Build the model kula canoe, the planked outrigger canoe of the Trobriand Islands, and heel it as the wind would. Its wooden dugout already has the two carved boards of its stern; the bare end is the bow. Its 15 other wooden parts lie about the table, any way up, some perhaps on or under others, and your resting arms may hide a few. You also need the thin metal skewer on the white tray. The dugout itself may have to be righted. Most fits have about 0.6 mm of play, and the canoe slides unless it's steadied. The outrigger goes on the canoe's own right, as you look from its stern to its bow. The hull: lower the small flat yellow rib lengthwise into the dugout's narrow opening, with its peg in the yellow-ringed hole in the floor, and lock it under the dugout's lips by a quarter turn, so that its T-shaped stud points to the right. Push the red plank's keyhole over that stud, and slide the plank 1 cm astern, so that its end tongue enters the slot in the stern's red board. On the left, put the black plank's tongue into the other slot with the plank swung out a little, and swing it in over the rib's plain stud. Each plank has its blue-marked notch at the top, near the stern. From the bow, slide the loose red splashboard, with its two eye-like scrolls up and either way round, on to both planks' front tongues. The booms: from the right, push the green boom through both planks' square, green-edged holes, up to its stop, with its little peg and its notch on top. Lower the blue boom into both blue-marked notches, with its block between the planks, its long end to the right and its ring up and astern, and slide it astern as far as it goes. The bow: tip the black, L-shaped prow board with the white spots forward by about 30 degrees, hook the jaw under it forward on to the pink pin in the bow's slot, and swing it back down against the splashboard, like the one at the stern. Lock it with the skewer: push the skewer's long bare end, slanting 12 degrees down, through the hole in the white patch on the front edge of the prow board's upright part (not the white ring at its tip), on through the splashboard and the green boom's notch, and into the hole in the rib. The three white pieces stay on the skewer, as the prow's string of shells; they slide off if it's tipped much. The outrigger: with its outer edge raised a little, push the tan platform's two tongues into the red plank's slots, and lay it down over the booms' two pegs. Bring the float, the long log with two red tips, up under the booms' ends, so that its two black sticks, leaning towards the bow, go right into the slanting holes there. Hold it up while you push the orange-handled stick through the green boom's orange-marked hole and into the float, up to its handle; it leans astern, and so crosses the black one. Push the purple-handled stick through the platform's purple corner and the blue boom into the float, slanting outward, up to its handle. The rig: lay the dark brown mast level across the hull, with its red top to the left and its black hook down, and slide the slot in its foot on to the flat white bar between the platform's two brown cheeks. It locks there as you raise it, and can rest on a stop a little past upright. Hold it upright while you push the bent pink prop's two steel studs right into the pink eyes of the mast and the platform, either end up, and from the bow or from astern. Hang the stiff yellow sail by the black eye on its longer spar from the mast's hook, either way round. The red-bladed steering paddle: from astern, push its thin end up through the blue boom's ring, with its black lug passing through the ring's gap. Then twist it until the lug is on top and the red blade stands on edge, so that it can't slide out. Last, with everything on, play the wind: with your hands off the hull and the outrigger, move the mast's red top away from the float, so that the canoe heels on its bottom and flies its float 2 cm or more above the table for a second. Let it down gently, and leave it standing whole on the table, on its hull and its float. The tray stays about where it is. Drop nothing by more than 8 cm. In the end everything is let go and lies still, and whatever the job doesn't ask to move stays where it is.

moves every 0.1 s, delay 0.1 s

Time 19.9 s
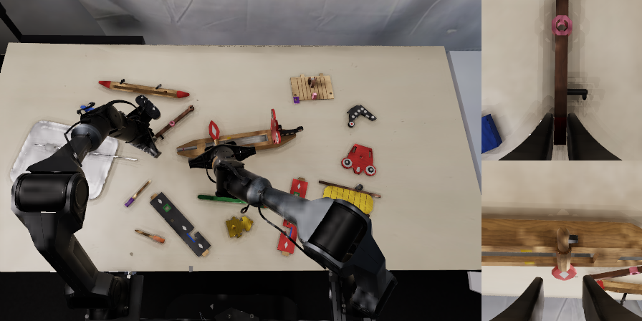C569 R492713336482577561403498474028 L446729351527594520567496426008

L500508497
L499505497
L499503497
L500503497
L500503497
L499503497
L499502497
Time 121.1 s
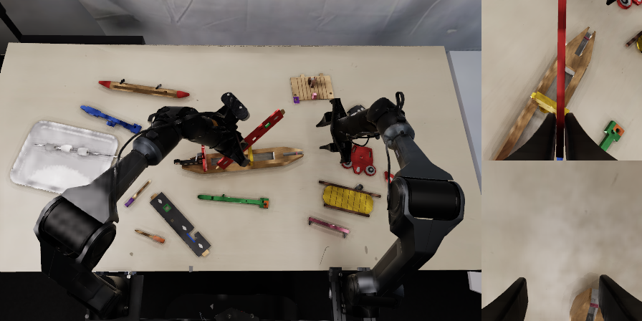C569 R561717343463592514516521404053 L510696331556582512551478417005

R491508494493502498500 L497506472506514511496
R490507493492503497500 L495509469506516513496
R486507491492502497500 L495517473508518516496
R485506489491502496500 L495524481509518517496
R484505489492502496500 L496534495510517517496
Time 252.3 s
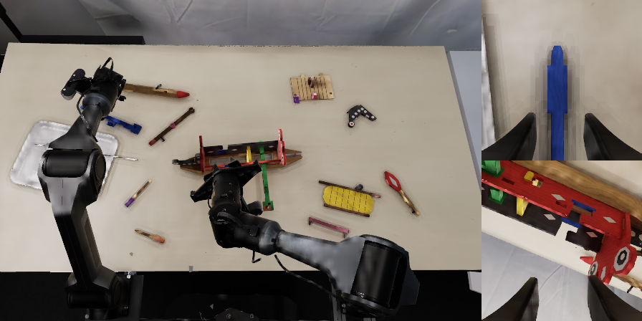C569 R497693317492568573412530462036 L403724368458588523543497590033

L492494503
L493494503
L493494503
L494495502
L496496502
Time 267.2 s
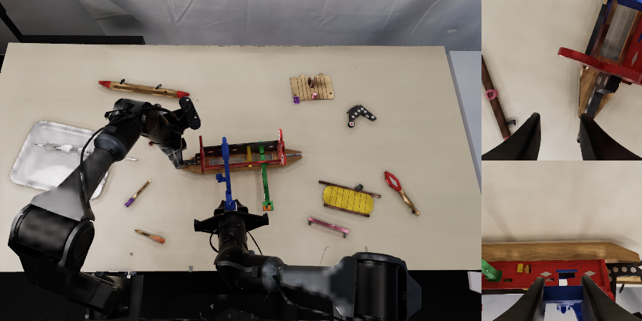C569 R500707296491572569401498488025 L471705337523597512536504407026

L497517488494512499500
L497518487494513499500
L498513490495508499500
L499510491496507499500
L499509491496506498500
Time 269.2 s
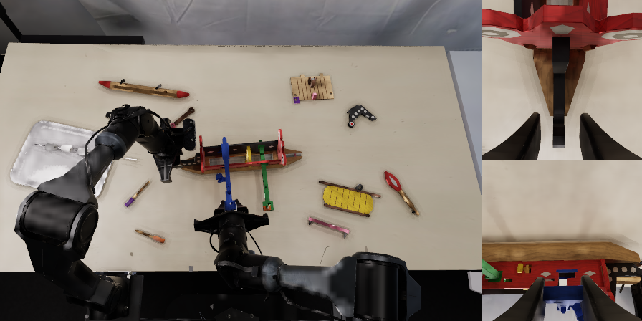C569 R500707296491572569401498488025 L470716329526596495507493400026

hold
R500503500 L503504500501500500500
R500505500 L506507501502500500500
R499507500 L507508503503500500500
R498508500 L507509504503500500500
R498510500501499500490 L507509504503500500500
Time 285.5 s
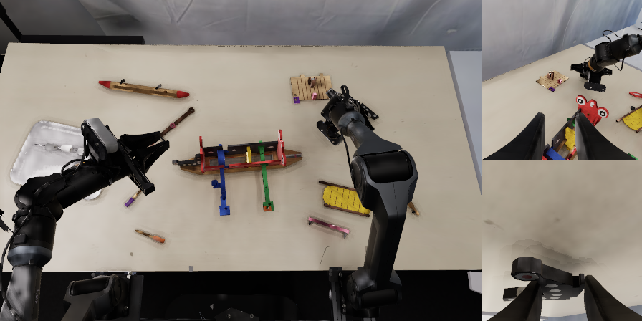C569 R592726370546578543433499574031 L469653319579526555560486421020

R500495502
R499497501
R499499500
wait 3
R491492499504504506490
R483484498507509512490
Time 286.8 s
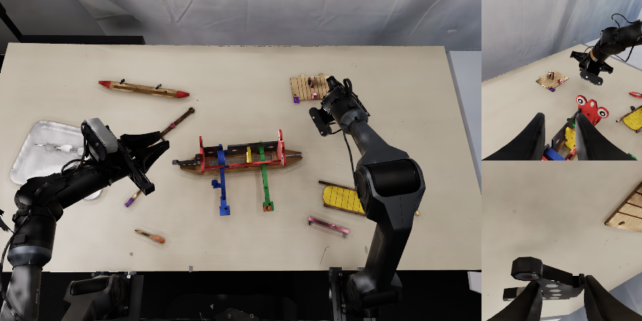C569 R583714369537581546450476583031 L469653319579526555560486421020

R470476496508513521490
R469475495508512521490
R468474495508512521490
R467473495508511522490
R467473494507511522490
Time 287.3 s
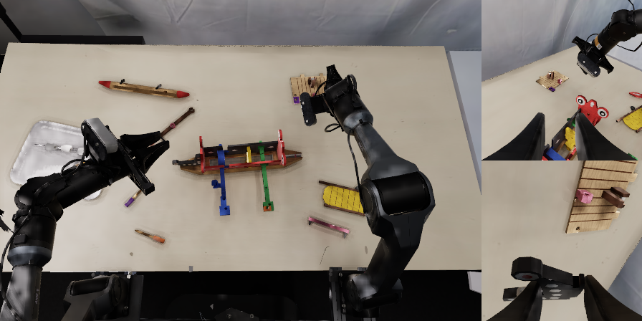C569 R571703367523583550474455586031 L469653319579526555560486421020

R466471494507511523490
R466470493506511523490
R465468492506510523490
R465467491505509524490
R465466491505508524490
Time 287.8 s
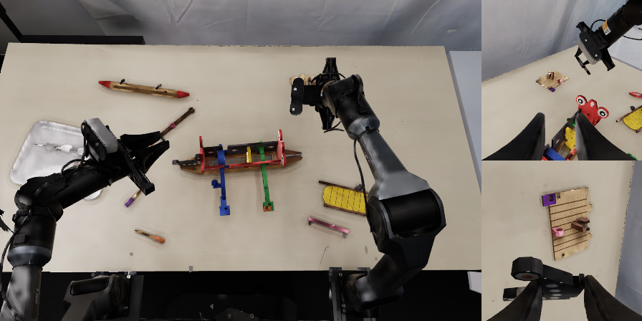C569 R558691364505583555501444583031 L469653319579526555560486421020

R464465490504508525490
R464464489504508525490
R464462488503507525490
R464462486502507525490
R464463485501506526490
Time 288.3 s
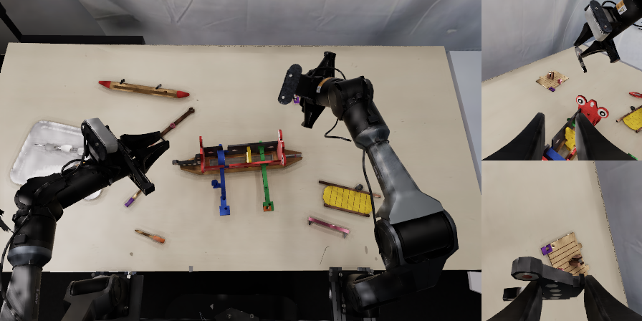C569 R545677358485578560528445579031 L469653319579526555560486421020

R465468483499506526490
R465473483497505525490
R465481483494505525490
R466487482492505524490
R467494483489505523490
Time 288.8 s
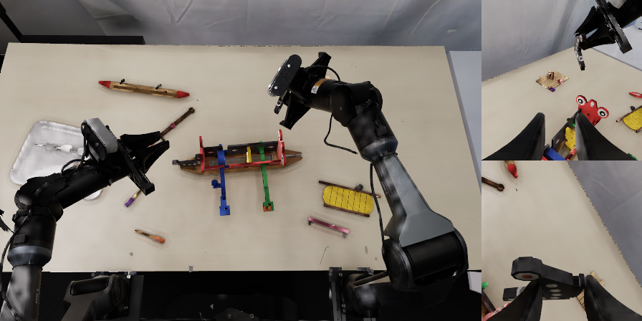C569 R531665351464571560550461577031 L469653319579526555560486421020

R468500483487504522490
R470506483485504521490
R471509483484505520490
R471509484483505520490
R472508485483505519490
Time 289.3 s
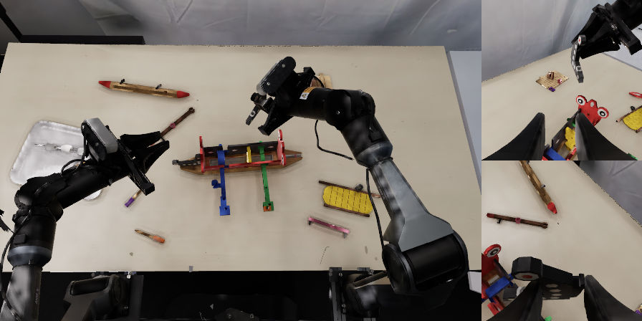C569 R518665344446568550561491579031 L469653319579526555560486421020

R473507485482505519490
R474508486481505519490
R474509486480506518490
R475510487480506517490
R476509488480506517490
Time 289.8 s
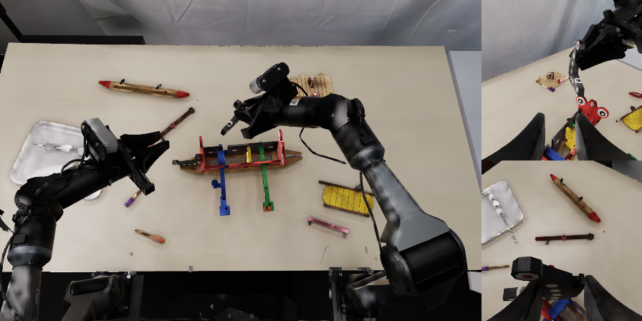C569 R507665337432562539564524573031 L469653319579526555560486421020

R477508489480505517490
R478507489479506517490
R479506489479506516490
R480505490478506516490
R480504491478505515490
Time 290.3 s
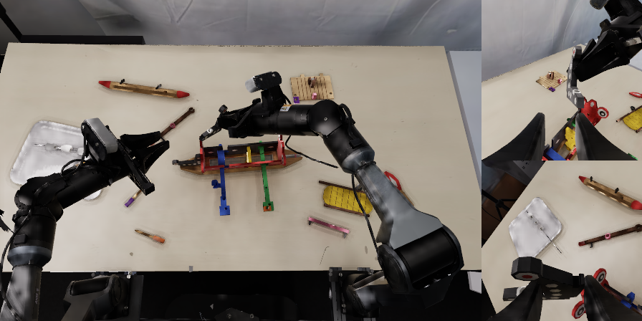C569 R498665331421554530559555558031 L469653319579526555560486421020

R481504492478506515490
R483504493479505514490
R488506496485504510490
R490506497486504509490
R491505497486504508490
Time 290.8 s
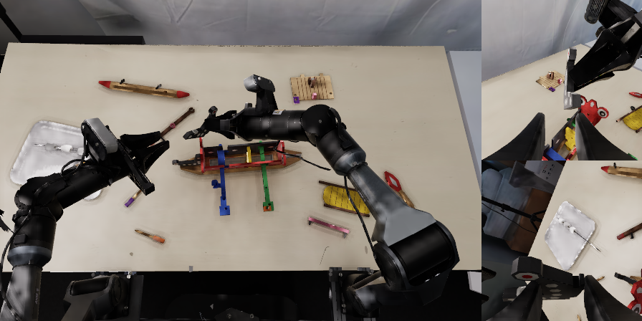C569 R491664328413544524550577539031 L469653319579526555560486421020

R491505498485504508490
R494506499488503506490
R494507499488503506490
R493506499487503507490
R491506498485504508490
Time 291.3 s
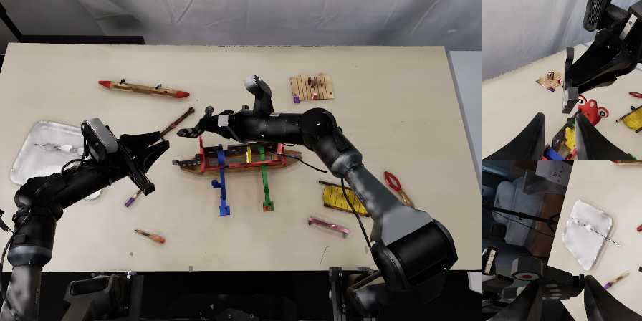C569 R488662326410538522543587526031 L469653319579526555560486421020

R493506499488503506490
R496508500492502504490
R498509501495501501490
R499509502496501500490
R499509501
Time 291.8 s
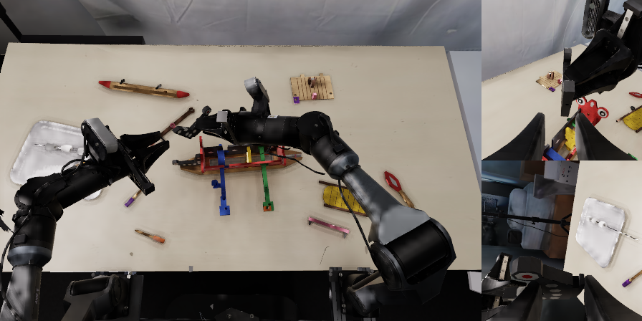C569 R487661325408534521537591516031 L469653319579526555560486421020

R499509501
R500508501
R500505501
R500502501
hold
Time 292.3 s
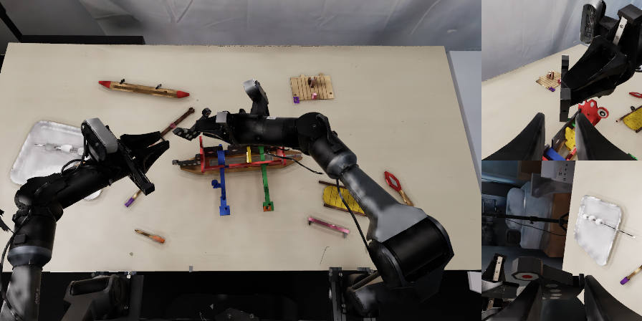C569 R486664325408535520538592514031 L469653319579526555560486421020

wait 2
L507499505501501499500
L514498508
L516499510
L511499510501500500500
L508500511
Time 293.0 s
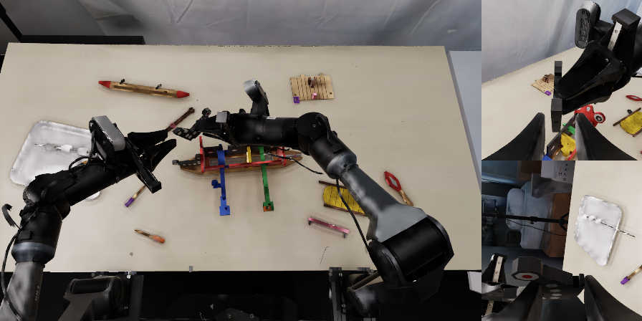C569 R486664325408535520538592514031 L473653320580525555559486420020

L508501510
L508502510
L507502509
L505502508
L506502508
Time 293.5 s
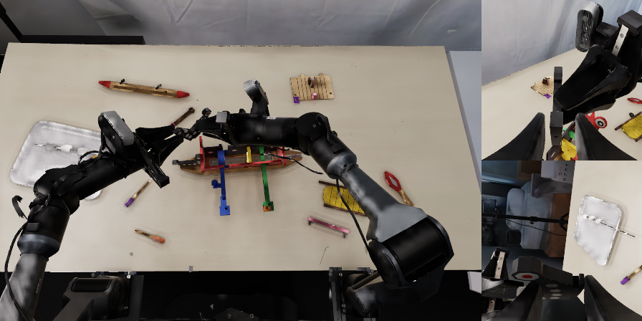C569 R486664325408535520538592514031 L476654322580524554558486420020

L507502508
L505501507
L502500506
L501500504
L501500504
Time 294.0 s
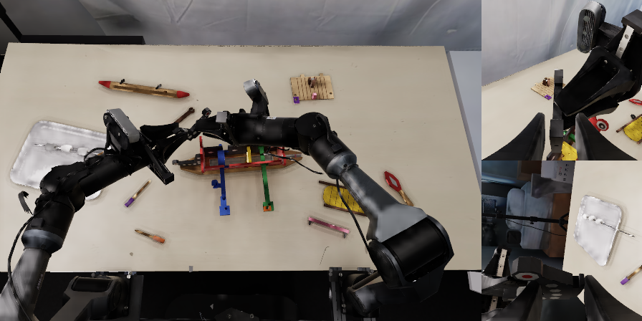C569 R486664325408535521538592514031 L478654324580524555559486420020

L501500504
L500500503
L500500502
L500500502501500500480
L500501501501500500480
L501501500500500500492
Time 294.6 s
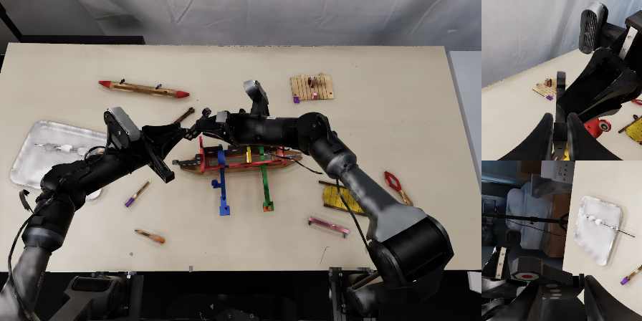C569 R486664326409535521538592514031 L478654324580524555559487420009

L500500500500500500493
L500500499500500500493
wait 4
R500500500500499500514
R500500500501499500512
R500500500501499500509
hold
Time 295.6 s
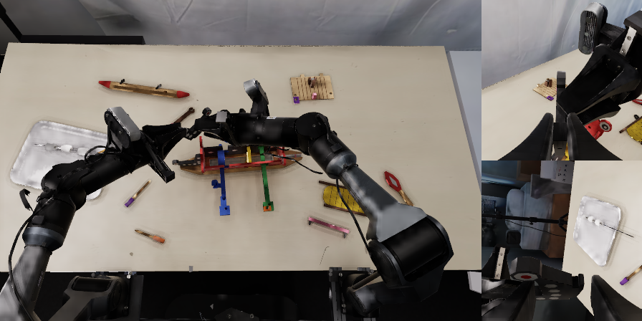C569 R486664326409535521538592513041 L478654325580524555559487420008

hold
hold
R515495498500500500500
R529491497
R530491496499501499500
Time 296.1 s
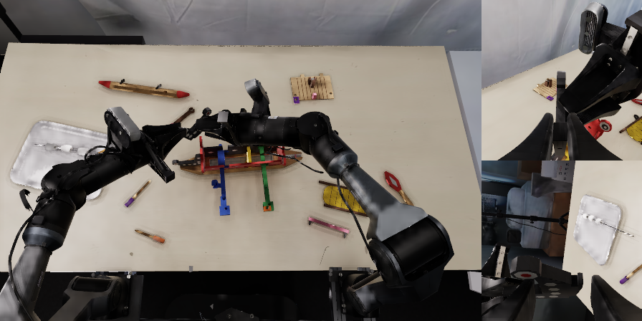C569 R488664326408534520537592514041 L478654325580524555559488420009

R526493498498502498500
R521496500496504497500
R521499503494505496500
R521499505493506495500
R520499506494506495500
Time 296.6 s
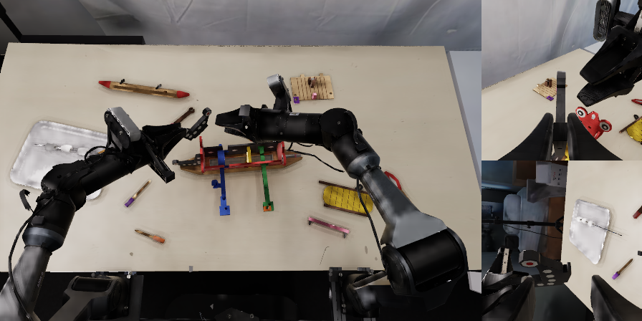C569 R498662327410538522541591508041 L478654324580524555559488420009

R520496507495506496500
R520495507495506496495
R520495507495507496495
R520496506494507496500 L510511497495504504493
R521496506494507496500 L520521493491509509492
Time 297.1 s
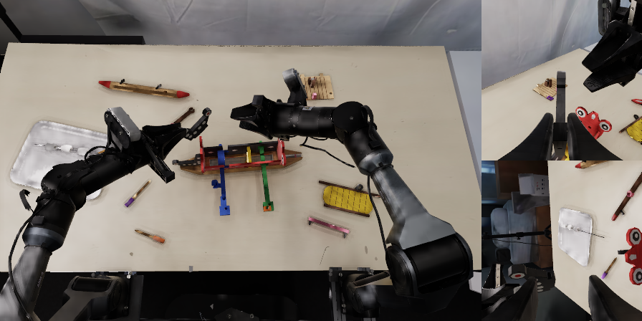C569 R506662330415545526546589496037 L478654324580525555559487420009

R521498505493508496500 L526529491489511514492
R521500505493509496500 L525533491488511517492
R520505503490510495495 L523534492489510518493
R519508501488510494495 L522534493490510519492
R517515497484511494500 L521534495493509520492
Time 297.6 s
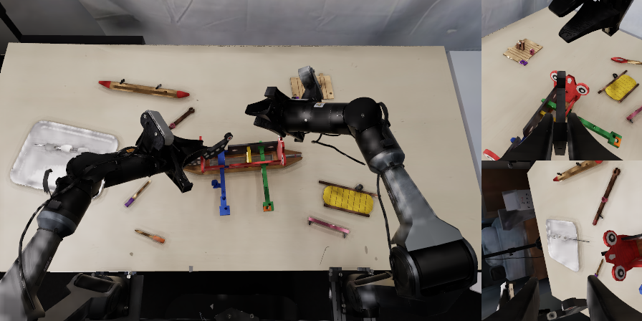C569 R513663332421554529550584480034 L489666319581547535547484413009

R514520494482511494500 L520533496494508521492
R511524491481512494495 L519532499497507522492
R510527489480512493495 L519530501499507523492
R509530486479512493495 L521527504503506523492
R509530486480513493500 L522525506506505522492
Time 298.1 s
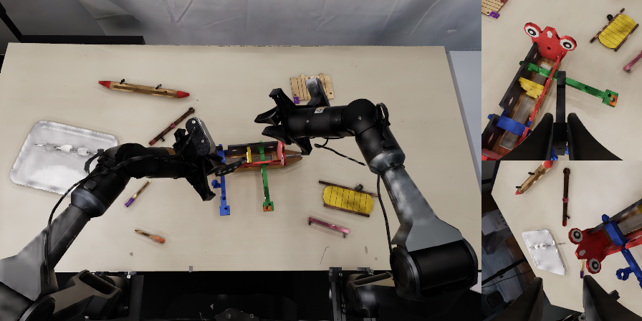C569 R518672330430567524551571452028 L499681315567572519538490408009

R509530485480513492500 L527521508510505521492
R510530485481514491500 L531517510513505519492
R511529486482514491500 L537510511516505516492
R511527487484513492500 L537504511517504512492
R509521490487511494500 L532500510515503508492
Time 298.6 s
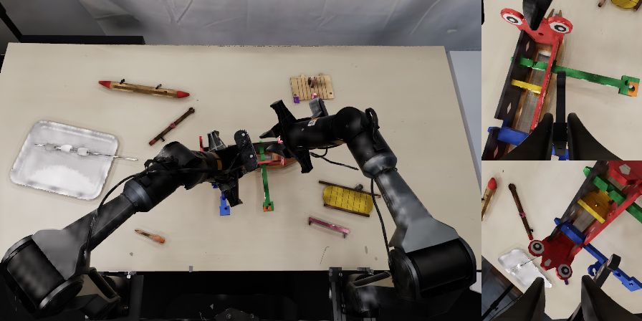C569 R522682325442579517547550427026 L511690315545586524528512405009

R509520490488511493500 L520498509510501503492
R510521490489511493500 L511497508506500500492
R510521490489510493500 L507497506504500499492
R507516493492507495500 L506496506503500499492
R506513494494506495500 L506496505503501499492
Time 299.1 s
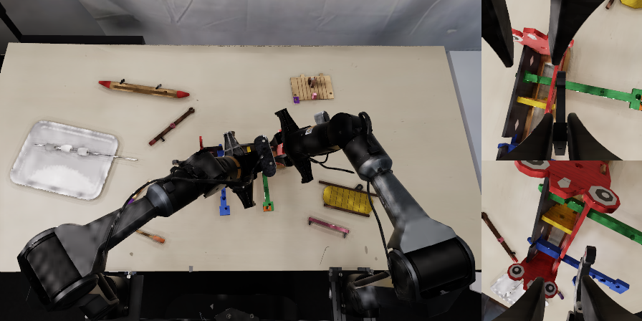C569 R525689321450586512539535415026 L516691316541586531525521406009

R506512494494506495500 L506496505503501499492
R506513493494506495500 L504497504
R506513493494506495500 L503499503
R506513493494506495500 L501499501
R506513494495506496500
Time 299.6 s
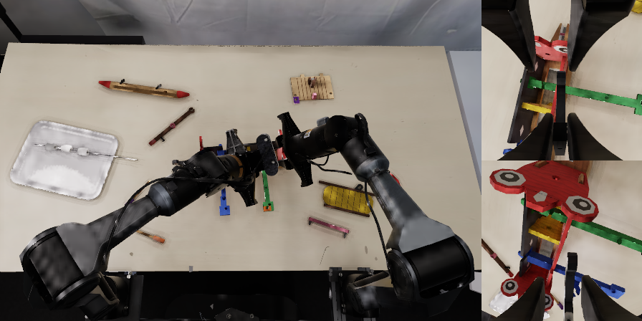C569 R527691320455589510534527410026 L517690317542585532525524406009

R505511495496505496500
R504508496497503497500
R502506497498502498500
R502505498
R502505498
